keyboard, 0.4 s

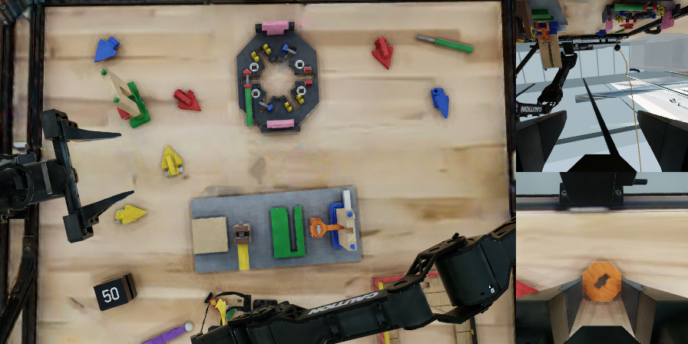R -15 856 -278, 0 87 -50, -100 0 1, 36. L -222 686 47, 97 8 22, -21 -7 97, 80. Camera 870, -3 100 5, 100 3 0

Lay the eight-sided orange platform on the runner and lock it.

R> d2 f1 w1 l1 x36
